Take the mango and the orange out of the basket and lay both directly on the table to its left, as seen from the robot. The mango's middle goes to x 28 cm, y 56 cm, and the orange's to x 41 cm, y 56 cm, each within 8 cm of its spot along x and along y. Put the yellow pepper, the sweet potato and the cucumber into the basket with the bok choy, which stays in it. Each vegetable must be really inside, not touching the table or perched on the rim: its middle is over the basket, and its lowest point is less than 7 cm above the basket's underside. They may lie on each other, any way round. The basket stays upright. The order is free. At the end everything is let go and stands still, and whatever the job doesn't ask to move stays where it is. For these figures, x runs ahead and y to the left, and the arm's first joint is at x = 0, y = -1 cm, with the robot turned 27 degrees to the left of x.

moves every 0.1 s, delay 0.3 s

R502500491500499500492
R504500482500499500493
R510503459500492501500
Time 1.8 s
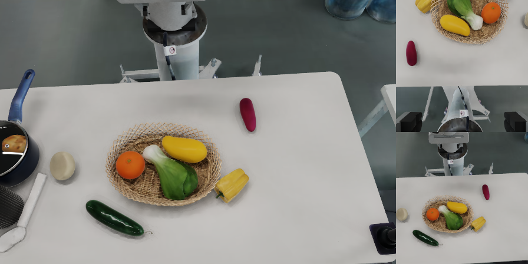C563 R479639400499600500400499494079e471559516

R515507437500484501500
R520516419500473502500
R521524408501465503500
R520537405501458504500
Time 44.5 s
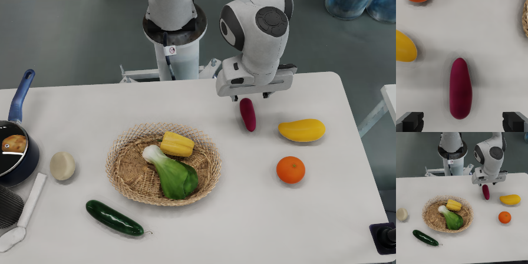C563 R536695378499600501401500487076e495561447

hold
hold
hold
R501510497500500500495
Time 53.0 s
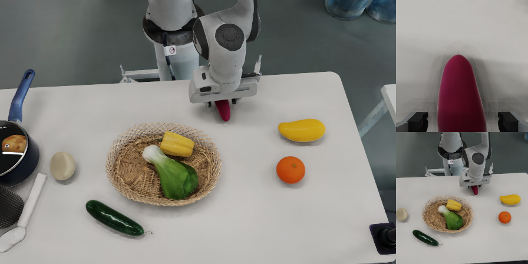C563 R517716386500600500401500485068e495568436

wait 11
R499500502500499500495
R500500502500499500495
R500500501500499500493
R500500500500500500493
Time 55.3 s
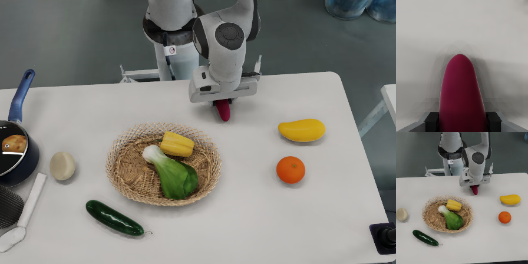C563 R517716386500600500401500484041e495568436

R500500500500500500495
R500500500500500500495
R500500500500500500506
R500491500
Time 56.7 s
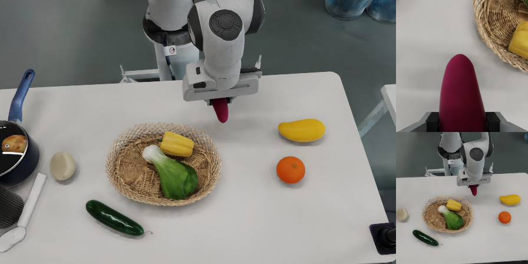C563 R511692368501600499401501488040e487560445

R483539426502503501500
R490544447502502501500
R494544463
R498542477
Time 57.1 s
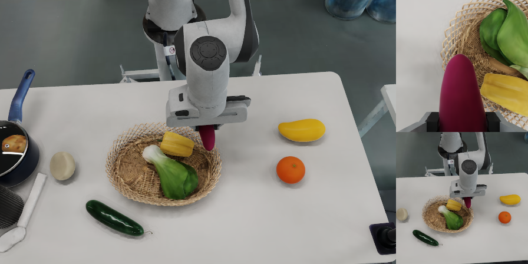C563 R503693346501600498400501492040e486566435

R500538484
R500532488
R500529490
R500522490
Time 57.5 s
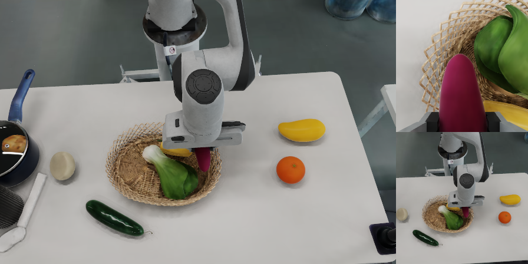C563 R501702340500600500400500493040e487573426

R500516490
R500512489
R500509490
R500509490
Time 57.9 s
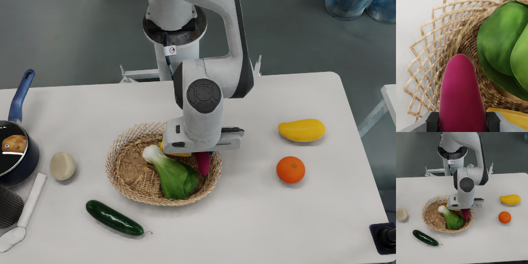C563 R501708340499600501400500493040e488577423

R500510490
R500509491
R499508494
R499505496
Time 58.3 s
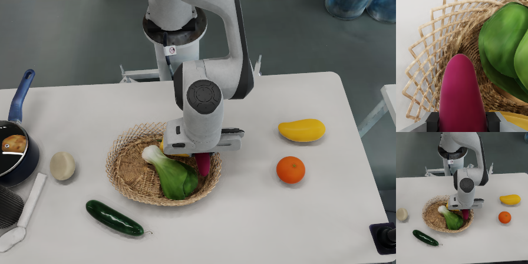C563 R501708339500600501400500493040e488577422

R500501498
hold
R501497501
R501497502
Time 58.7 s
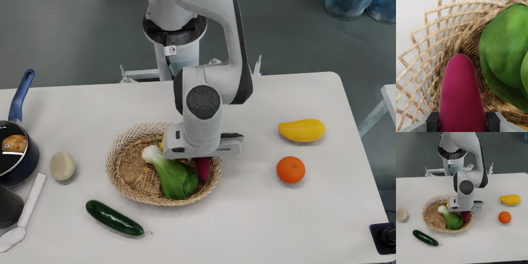C563 R501711338500600500400500493040e489579421

R500498502
R499498502
R499498502
R499498502
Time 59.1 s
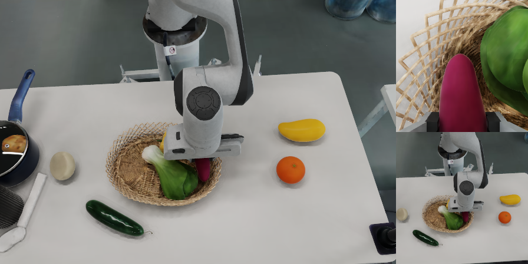C563 R501711337500600500400500493040e489580420

R499498502
R500498503
R500498503
R500498503
R500498503
R500498503
R500499503
R500499503
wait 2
R500500500501500500514
R500500499501500500510
R500500499500500500507
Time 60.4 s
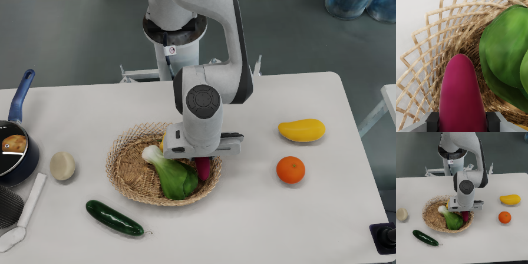C563 R501710338500600500400500493040e488579421

hold
hold
hold
hold
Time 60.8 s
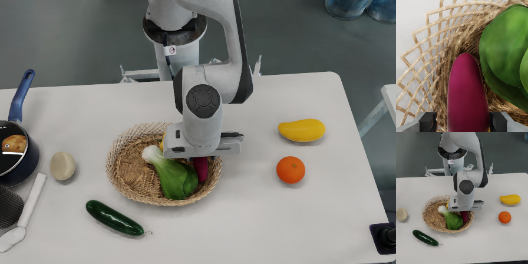C563 R501710338500600500400500493049e488579421

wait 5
R500492499
R499484499
R490469494501496499500
R481456488501491499500
R461454477502483497500
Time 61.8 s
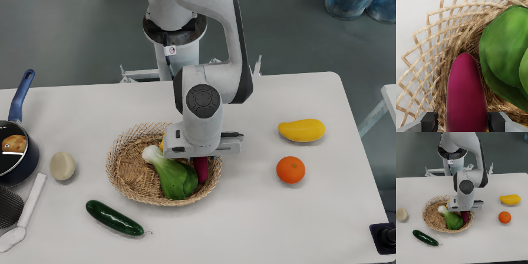C563 R501709338500600500400500493048e488578422

R445457468503476495500
R433470461504469494500
R428483457505465493500
R428495454505461492500
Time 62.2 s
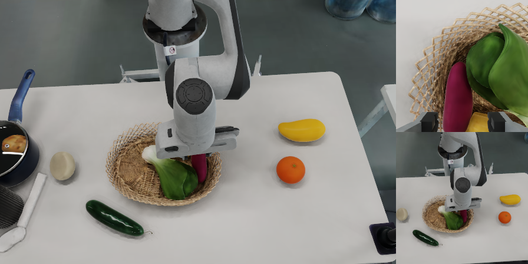C563 R496699334502600502402502483048e484575424

R431505450505459492500
R433513446505459492500
R433516444505460493500
R435517445505465494500
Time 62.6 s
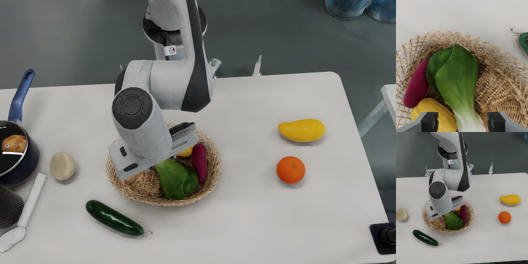C563 R471688323508599509417512446048e471578421

R437517447504470496500
R446517453503478498500
R454516458502483499500
R467515466501489501500
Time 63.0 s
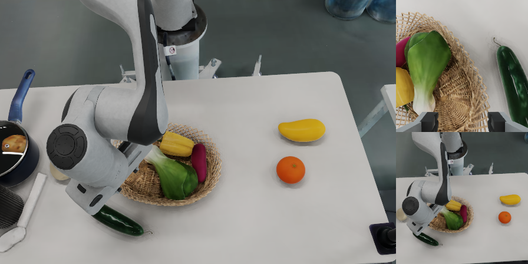C563 R451688311513598517443522421048e461590412

R477514473500494502500
R486513481500497503500
R492512487500498503500
R494510491500498504500
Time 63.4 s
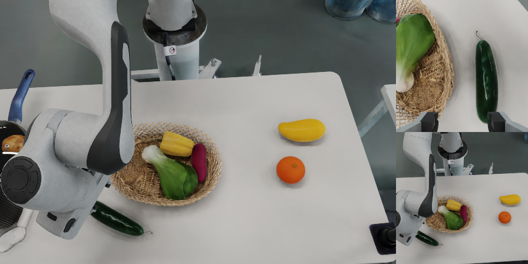C563 R441689304514597520454524414048e456604406

R495509493501499504500
R495509495501499504500
R496509496501499504500
R497509496500500503500
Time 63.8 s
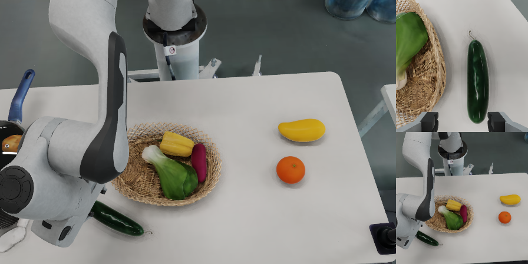C563 R439690301514597520456524413048e455610404

R499506497
R500502498
hold
R501497499
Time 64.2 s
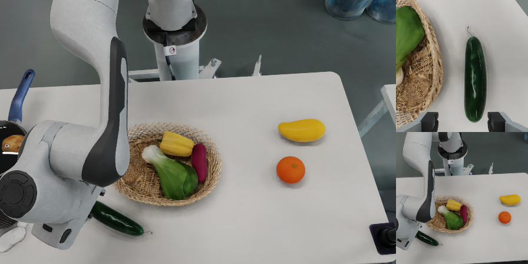C563 R438692300511597521457524413048e455613404

R501498500
hold
hold
R501500502
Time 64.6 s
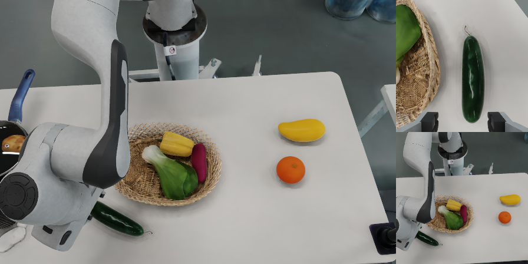C563 R438692299511597520456523413048e455614403

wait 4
R500500502
hold
hold
hold
R499498501
R499498501
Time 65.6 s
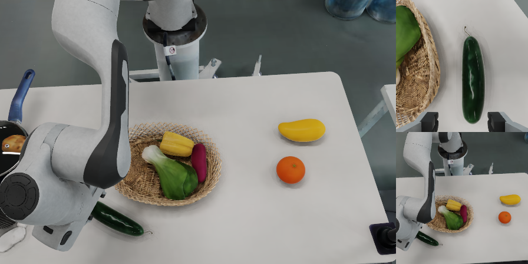C563 R438693299511597521456523413048e455614403

R499498500
R499498500
hold
hold
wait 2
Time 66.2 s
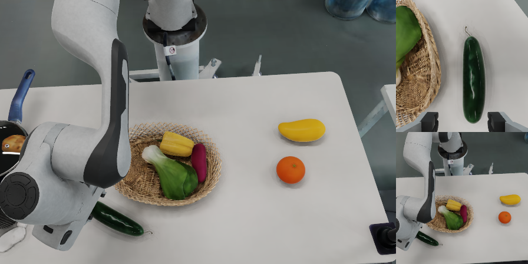C563 R438692300511597521456523413048e455613403

R495505501500502500522
R490509502500504500522
R490525502500506500514
R491540501499507500500
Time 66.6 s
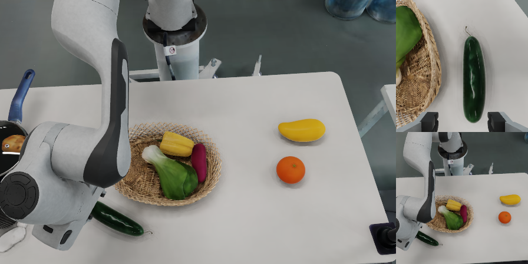C563 R438692300511597521456523414052e455613403

R495550499499505499500
R498555498499503499500
R500550496
R501542495498502499500
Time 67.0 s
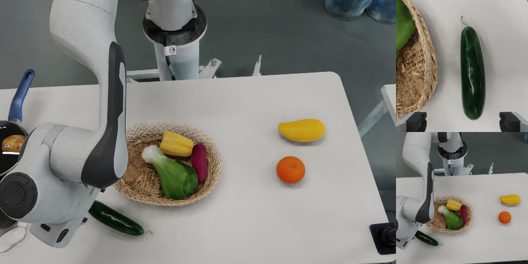C563 R435697301510597521452524416070e454614403

R501531494497502499500
R500523494497501499500
R500514493
R500509494
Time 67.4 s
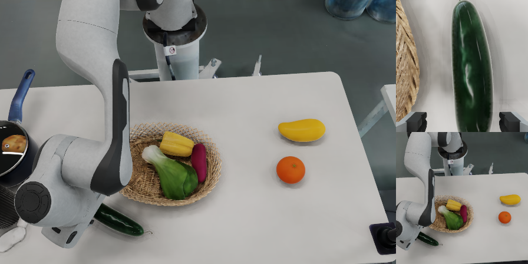C563 R435711303511597522451524417070e454620402

R500507493
R500506493
R500506494
R500506494
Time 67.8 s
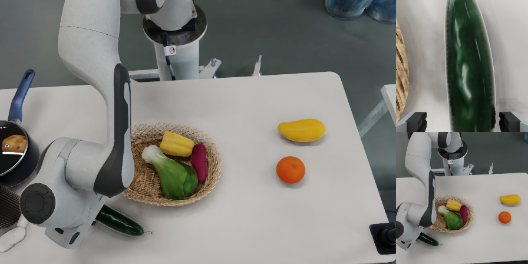C563 R435714303510597521450524417070e454622402

R500506494
R500505495
R500503495
R501501496
R501500497
hold
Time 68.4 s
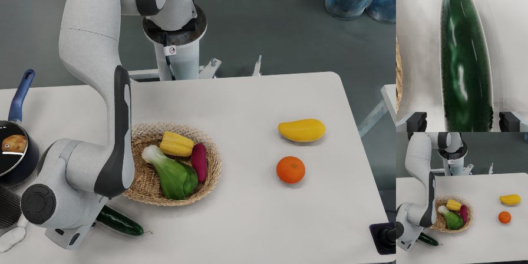C563 R435715302510597520450523416070e454623402

hold
R501498502
R501499502
R501499502
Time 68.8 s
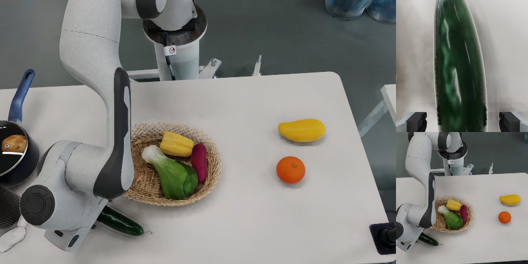C563 R435716301511598519450522417070e454625402

R501499502
R501499502
R501499502
R501499502
R501499502
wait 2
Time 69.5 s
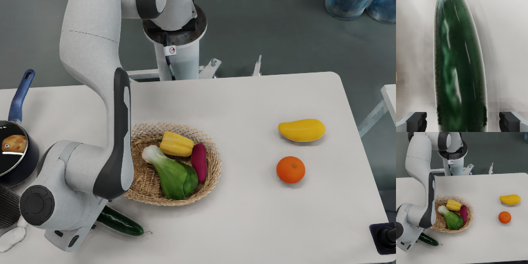C563 R435716301511597519450523416070e454625402

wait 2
R500499501500500500495
R500499501500500500495
R500499501500500500493
R500499501500500500493
R500499501500500500495
R500499501500500500493
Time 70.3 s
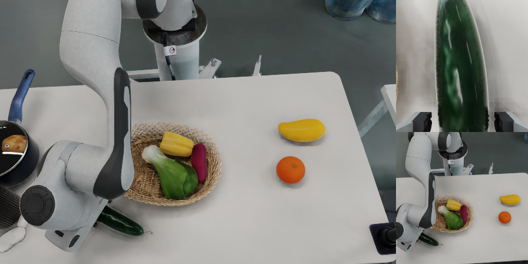C563 R436716301512597520450523416061e454625402

R500499501500500500493
R500499501500500500495
R500499501500500500493
R499499500500500500495
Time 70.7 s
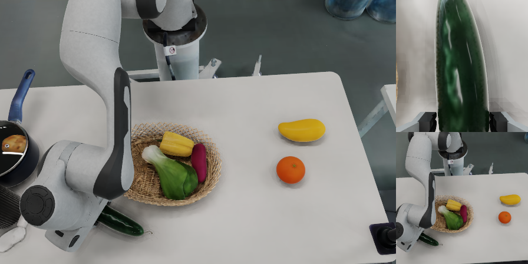C563 R436716301512597520450523416047e454625402

R499499500500500500495
R499500500500500500493
R500500500500500500495
R500501500500500500495
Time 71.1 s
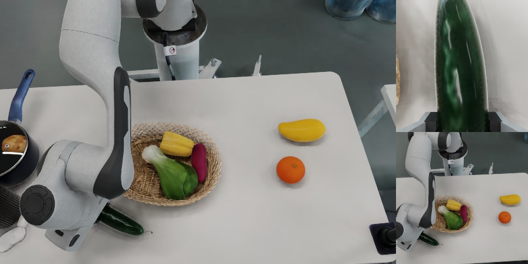C563 R436715302512597520450523416041e454624402

R500500500500500500506
R500492500
R500483499
R502460502499502501500
R504441506499503502500
R512434520497508503500
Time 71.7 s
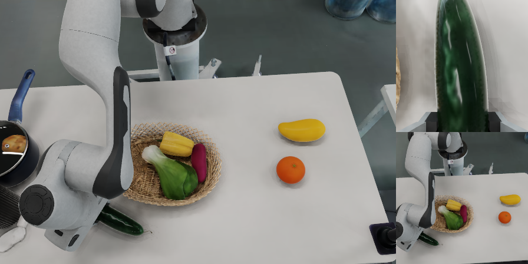C563 R435714301512597519450523416040e454622402

R520435533495512505500
R530454551493516507500
R528476552495513506500
R537502576498515506500
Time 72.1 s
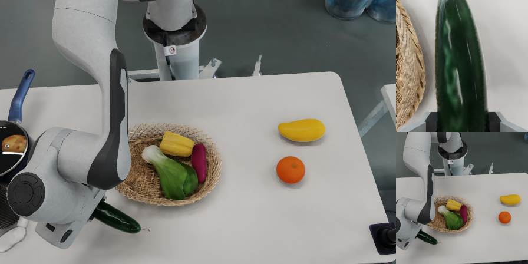C563 R436701301511598516448519417040e455611405

R539535587501515506500
R537545584498515507500
R528546571499513506500
R517536550497510506500
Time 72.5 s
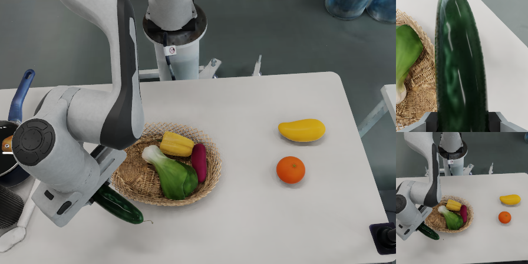C563 R445686310506600503436506423040e459586415

R505522526496507505500
R498515510496505505500
R495512500497504504500
R494513495497503504500
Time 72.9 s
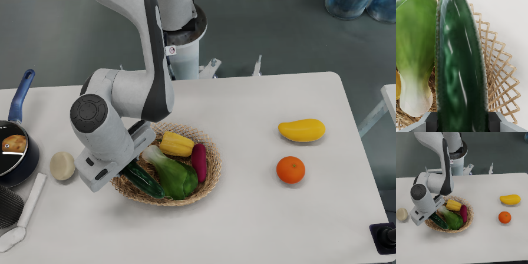C563 R453699328504600504430505429040e463579420

R495516492498503504500
R495519491498503504500
R496521490498502504500
R496522490498502504500
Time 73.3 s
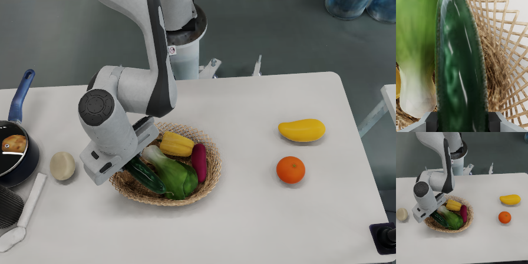C563 R454703332503600503429504430040e463578420

R495517489498502504500
R495513488497502504500
R495508487497502504500
R495506487498502504500
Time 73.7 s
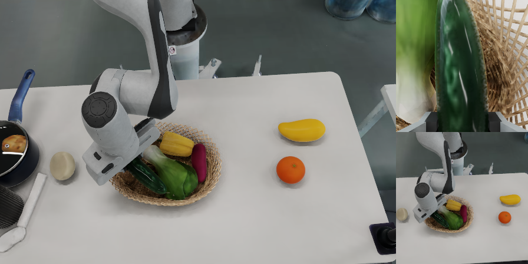C563 R454707333503600503428504430040e463580419

R495506488498502504500
R495506488498502504500
R496506489498501503500
R497505490
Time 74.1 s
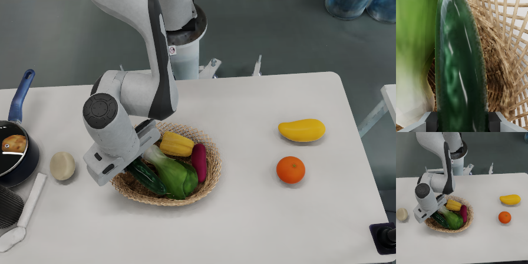C563 R454708332503600502428504431040e463580419

R498504492
R498502495
R498500497
hold
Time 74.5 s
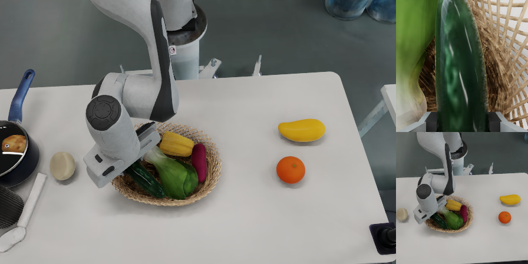C563 R453710330500600500427500431040e464582418

hold
hold
hold
hold
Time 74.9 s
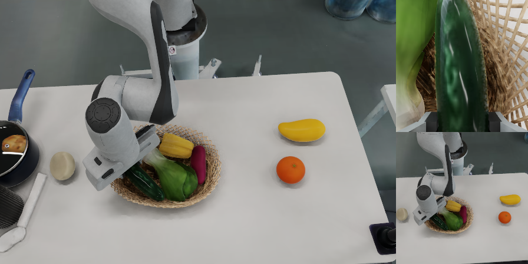C563 R453710329500600500427500431040e464582417

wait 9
R500499502501500500514
R500499501501500500510
R500499501500500500507
hold
hold
hold
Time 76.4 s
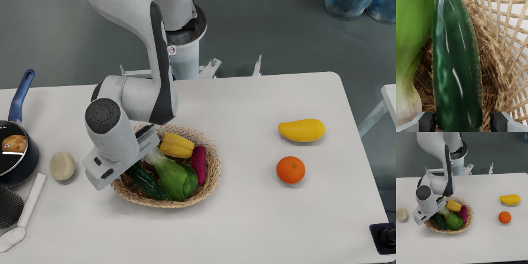C563 R452710329500600501427500432051e464582417

hold
hold
hold
hold
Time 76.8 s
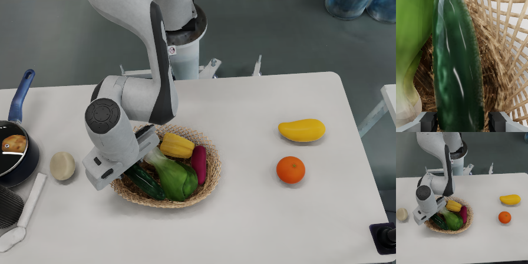C563 R452710329500600501427500432049e464582417

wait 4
R501490500
R501482500
R501459501
R502439503
R503421510
R504411517
R506417532
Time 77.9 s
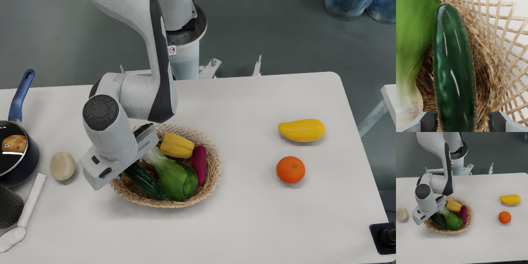C563 R452704328500600499427499432049e465580419

R507428545
R508451553
R509470556
R508487548
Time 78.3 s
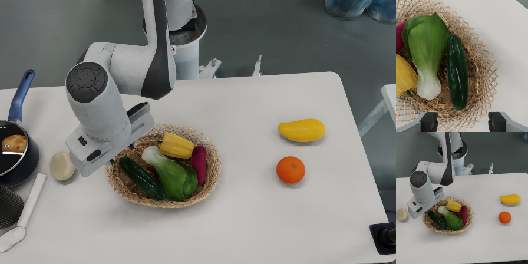C563 R452680329499600499427498431049e466569431

R507497539
R505501526
R504502515
R502501508
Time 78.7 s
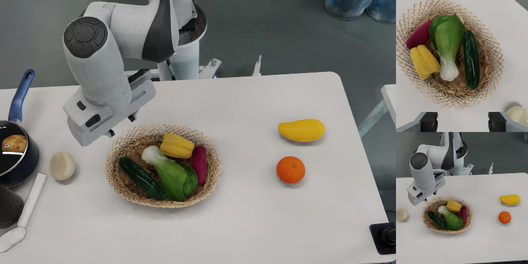C563 R454669341499600499427499431049e468560444

R502501504
R501501503
R501501502
R501501502
